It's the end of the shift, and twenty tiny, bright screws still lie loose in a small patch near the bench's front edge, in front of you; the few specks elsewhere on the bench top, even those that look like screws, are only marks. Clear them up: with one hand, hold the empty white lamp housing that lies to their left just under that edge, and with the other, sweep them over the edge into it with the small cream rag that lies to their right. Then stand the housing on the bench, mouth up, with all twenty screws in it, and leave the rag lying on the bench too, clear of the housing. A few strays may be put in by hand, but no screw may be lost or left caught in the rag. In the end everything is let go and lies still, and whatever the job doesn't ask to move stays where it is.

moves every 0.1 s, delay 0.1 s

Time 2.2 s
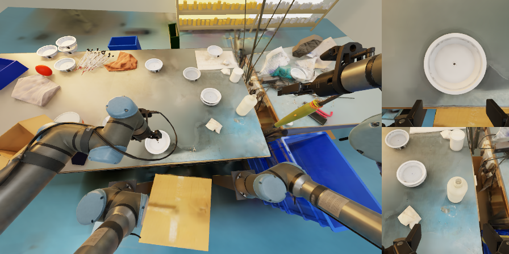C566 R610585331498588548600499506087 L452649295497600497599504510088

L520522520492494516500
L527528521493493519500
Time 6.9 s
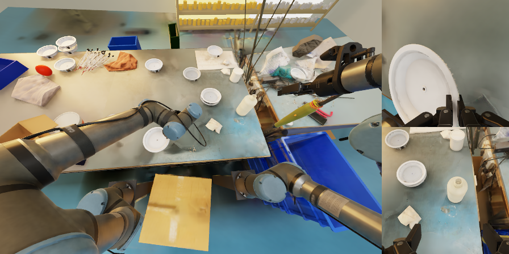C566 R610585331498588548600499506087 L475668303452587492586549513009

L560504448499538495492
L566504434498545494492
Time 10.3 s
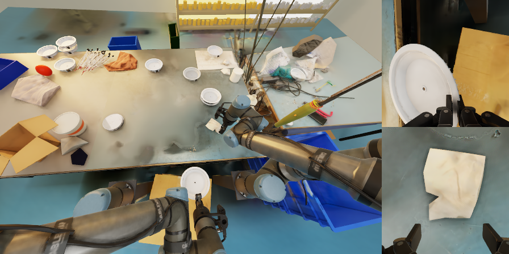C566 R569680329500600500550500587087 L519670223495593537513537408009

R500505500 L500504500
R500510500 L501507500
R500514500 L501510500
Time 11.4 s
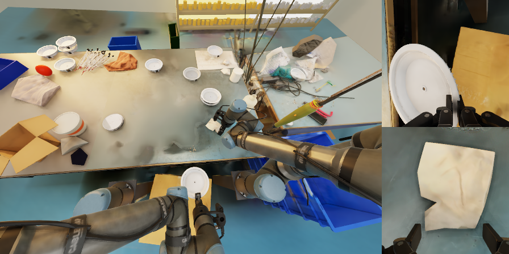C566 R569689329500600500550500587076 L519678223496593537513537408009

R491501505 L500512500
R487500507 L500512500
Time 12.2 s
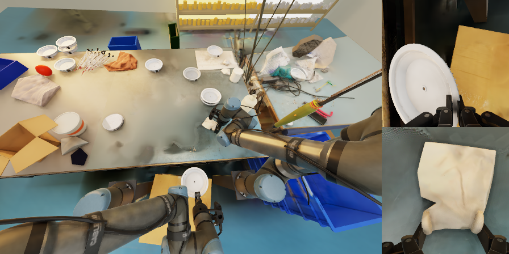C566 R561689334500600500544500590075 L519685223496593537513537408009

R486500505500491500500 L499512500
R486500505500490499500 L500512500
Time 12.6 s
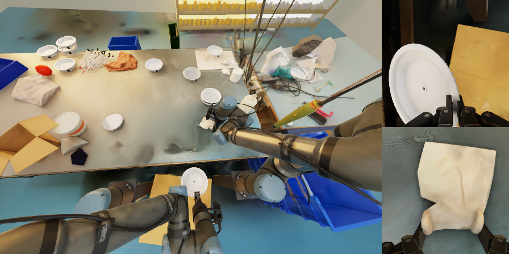C566 R556689335500600500533500595075 L519688223496593537513537408009

R485501505500488500500 L499511500
R485501504500487500500 L500512500
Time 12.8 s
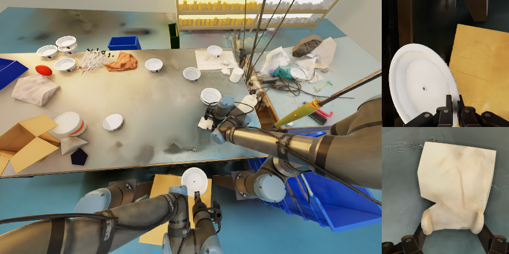C566 R554689336500600500526500597075 L519690223496593537513537408009

R485500505500486500500 L500512500
R486500504500486500500 L500512500
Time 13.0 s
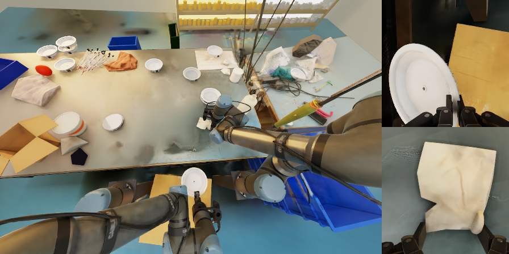C566 R550689337500600500515500599075 L519692223496593537513537408009

R485500504500486500500 L499511500
R485500503500485500500 L499512500500499501492
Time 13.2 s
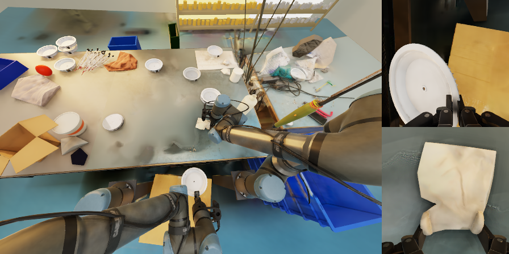C566 R549689337500600500509500600075 L519693223496593537513537408009

R485500503500485500500 L499512500
R485500503500484500500 L500512500
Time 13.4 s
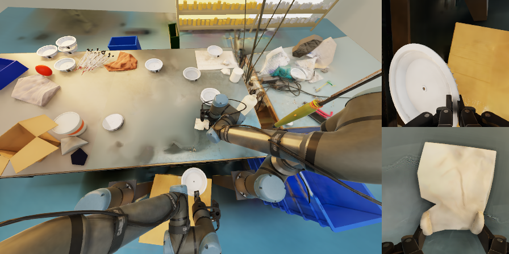C566 R546689338500600500499500600075 L519695223495593537514537408009

R484500503500484500500 L501511500
R485500502500483500500 L500511500
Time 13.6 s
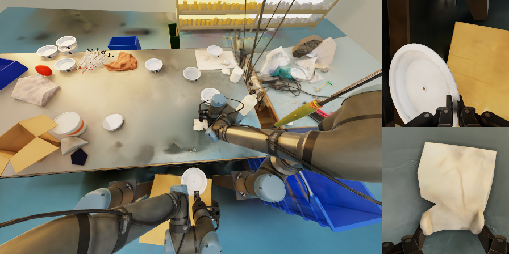C566 R543689338500600500489500599075 L519697223495593537514537408009

R485500502500483500500 L499511500
R485501501500483499500 L499511500
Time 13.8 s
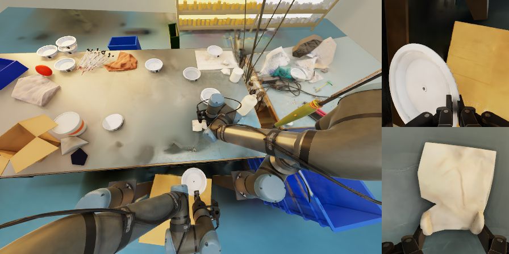C566 R541689339500600500479500598075 L519698223495593537514537408009

R484500501500483499500 L499512500
R485500500500483500500 L500512500
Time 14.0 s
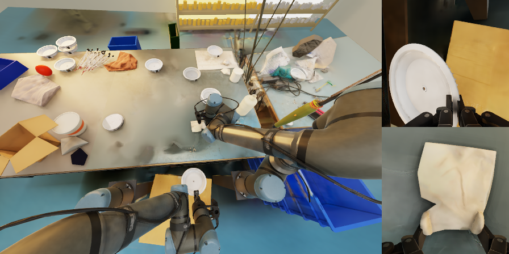C566 R538689339500600500469500595075 L519700223495593537514537408009

R485500501500483500500 L499512500
R485501500500482500500 L499511501
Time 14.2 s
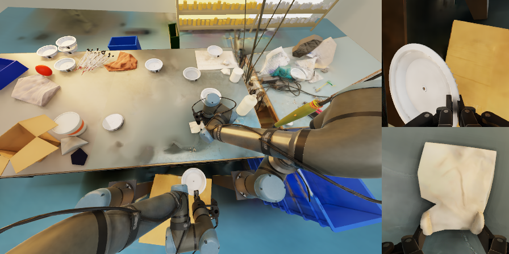C566 R536689339500600500459500591075 L519702223495593537514537408009

R484500500500482500500 L499511502
R485500499500482500500 L499510504
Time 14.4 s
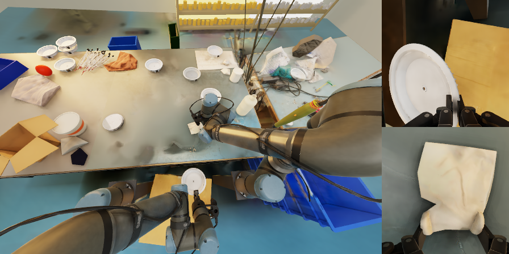C566 R533689339500600500449500586075 L519703223495593537514537408009

R484500499500482500500 L499510506
R484501498500482500500 L499508508
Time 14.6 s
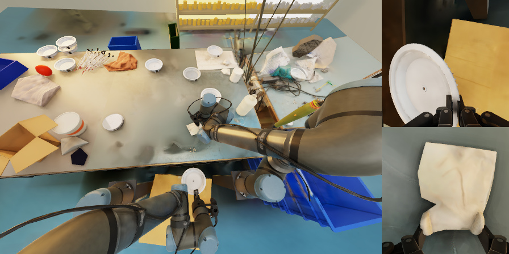C566 R530689339500600500439500580075 L519705223495593537514537408009

R485500498500482500500 L499506509
R485500498500482500500 L498504510
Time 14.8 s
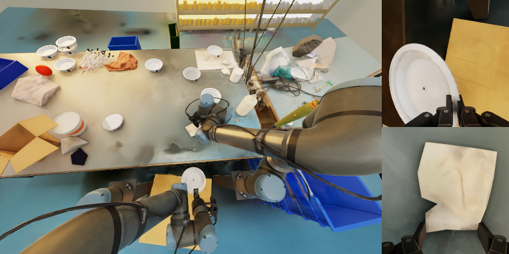C566 R528689338500600500431500572075 L519705225495593537514537408009

R485500497500481500500 L498503510
R485501496500481500500 L498503510
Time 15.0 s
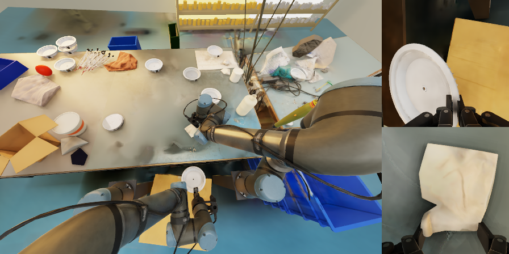C566 R525689338500600500423500564075 L519706226495593537514537408009

R486500496500481500500 L499502510
R485500496500482500500 L498502511
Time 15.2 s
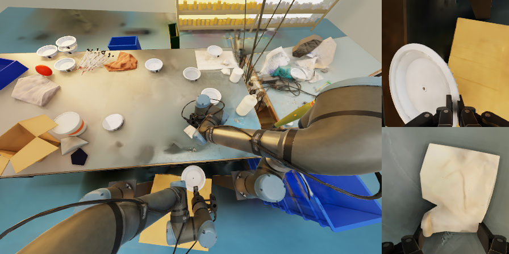C566 R523689337500600500416500554075 L519706228495593537514537408009

R485500495500482500500 L499502511
R486501494500482500500 L498502511
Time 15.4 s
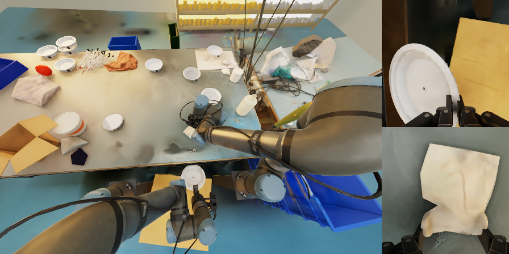C566 R520689336500600500410500544075 L519706230495593537514537408009

R487500494500482500500 L499502510
R491500496500487500500 L498502507
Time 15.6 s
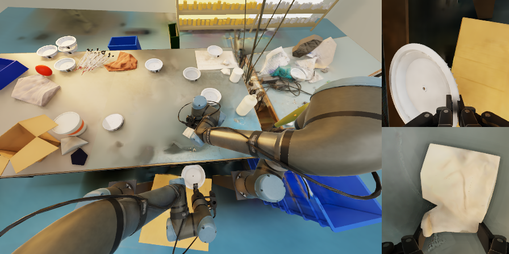C566 R518689335500600500406500534075 L519706232495593537514537408009

R491500496500488500500 L499502506
R493501495500489500500 L499502506
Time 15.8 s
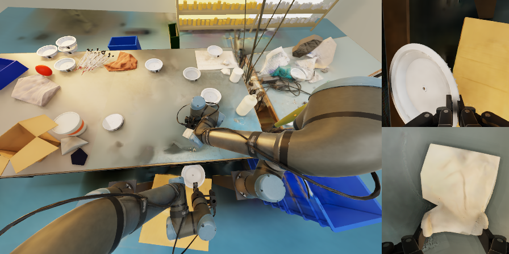C566 R517689334500600500404500528075 L518706232495593537514537408009

R491500495500488500500 L499502507
R492500495500489500500 L499502507
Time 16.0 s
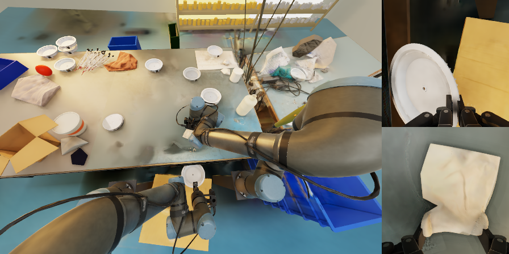C566 R515689333500600500402500520075 L519706233495593537514537408009

R493500495500489499500 L498502506
R494500494500489500500 L499502506
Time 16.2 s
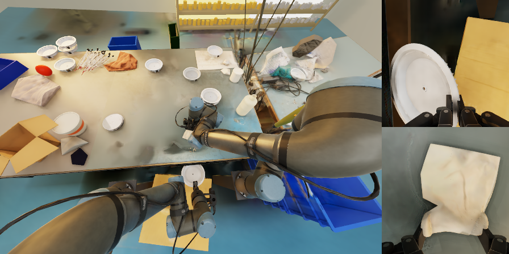C566 R514689332500600500401500513075 L519706234495593537514537408009

R495500495500491500500 L499502505
R495500496500492500500 L499501506
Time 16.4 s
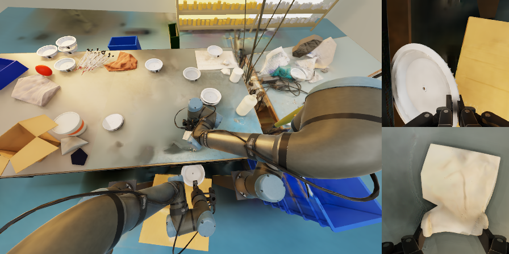C566 R513689331500600500400500507075 L518706235495593537514537408009

R495500496500492500500 L499501505
R496500496500493500500 L499502505
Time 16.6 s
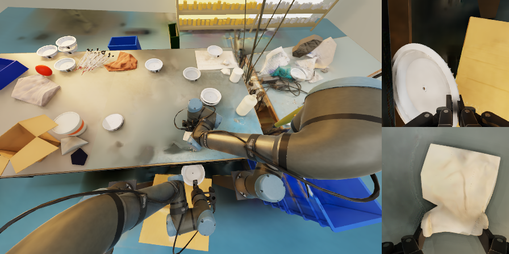C566 R512689331500600500400500502075 L518706236495593537514537408009

R496500496500493500500 L500501504
R497500497500494500500 L499501504
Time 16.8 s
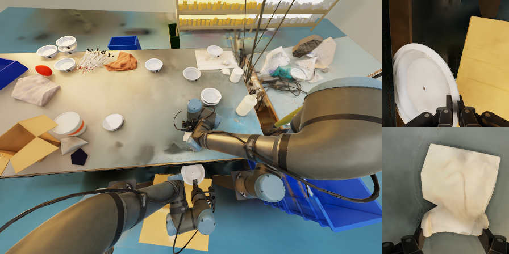C566 R512689330500600500400500498075 L518706237495593537514537408009

R497500497500494500500 L499502503
R498500498500496500500 L499502503
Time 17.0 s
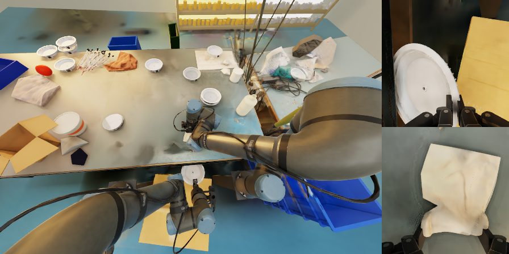C566 R511689330500600500400500494075 L518706237495593537514537408009

R498500497500497500500 L500501503
R498500498500497500500 L499501503
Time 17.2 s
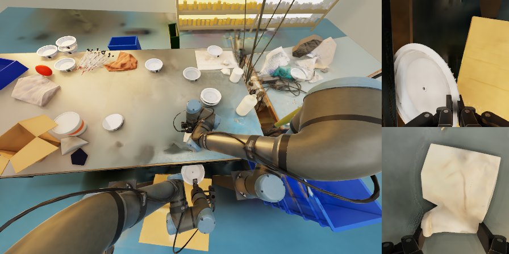C566 R511689329500600500400500492075 L518706237495593537514537408009

R498500497501496500500 L499501503
R498500498501495500500 L499501503
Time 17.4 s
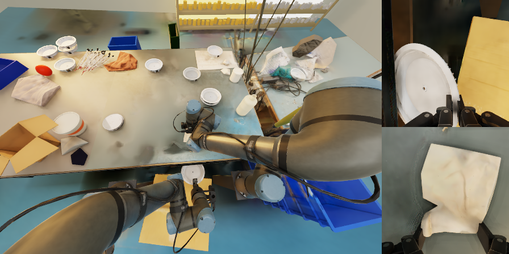C566 R511689329500600500400500490075 L518706238495593537514537408009

R498500497500496500500 L500501503
R498500498500496500500 L500501503
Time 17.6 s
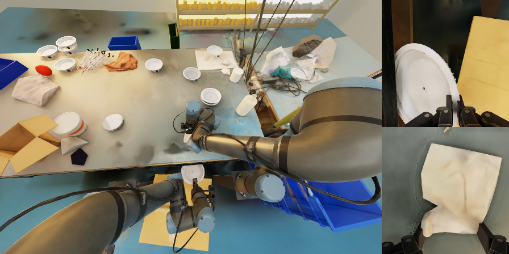C566 R511689328500600500401500487075 L518706238495593537514537408009

R498500497500496500500 L500501503
R497499498500496500500 L499501503
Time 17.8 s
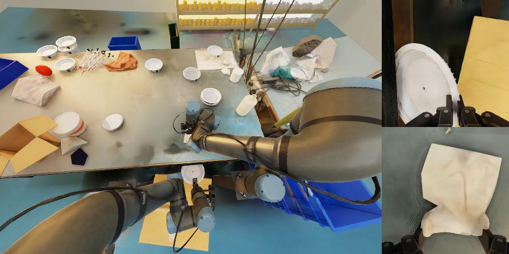C566 R510689328500600500401500485075 L518706238495593537514537408009

R498499498500496500500 L499501503
R498499497500496500500 L499502503
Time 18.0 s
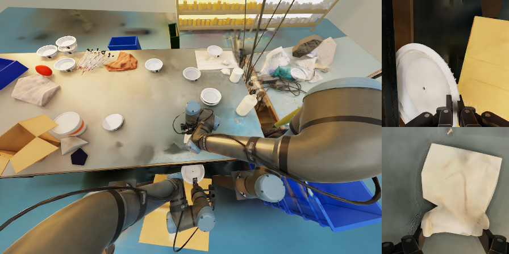C566 R510689327500600500401500483075 L518706239495593537514537408009

R498500498500496500500 L500501502
L500501502
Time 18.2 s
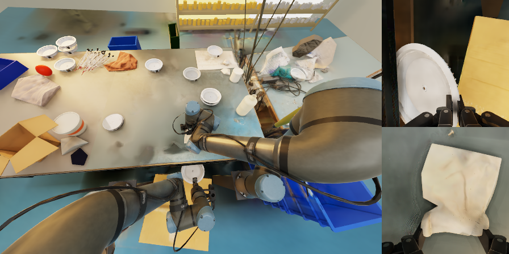C566 R510689327500600500402500480075 L518706239495593537514537408009

L499502501
hold
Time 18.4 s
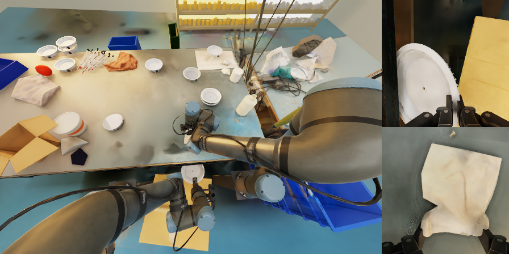C566 R510689327500600500402500479075 L518706239495593537514537408009

hold
hold
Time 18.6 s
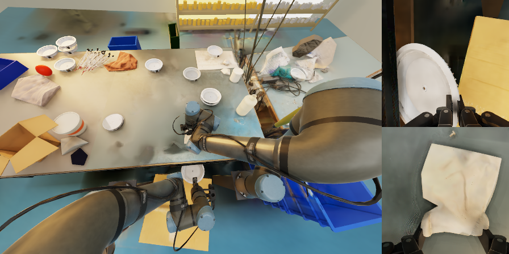C566 R510689327500600500402500479075 L518706239495593537514537408009

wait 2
R501500495500498500500
R501500489500496500500
R502500485500495500500
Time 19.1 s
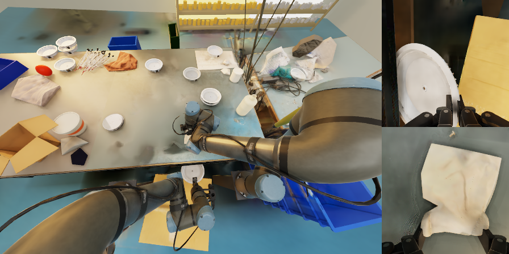C566 R510689325501600500403501477075 L518706239495593537514537408009

R501499485500495501500
R502499485500497501500
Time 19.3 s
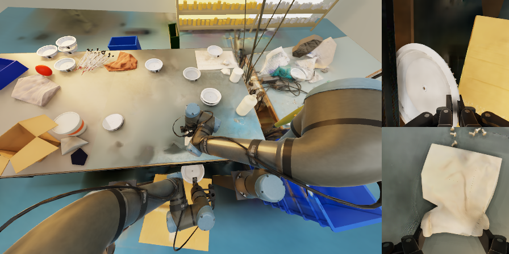C566 R510689323501600500403500475075 L518706239495593537514537408009

R502499485
R502499485
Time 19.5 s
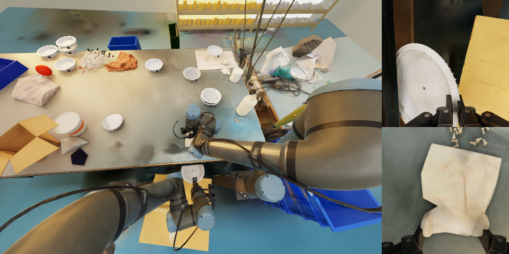C566 R510689320500600500404500473075 L518706239495593537514537408009

R501499485
R501499485
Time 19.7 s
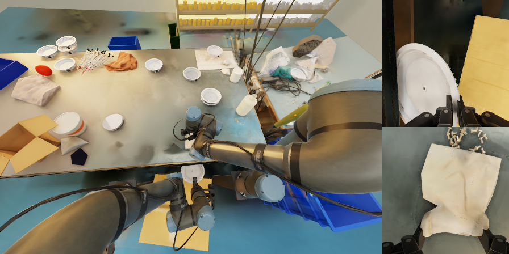C566 R510689317500600500404500473075 L518706239495593537514537408009

R501500485
R501500485
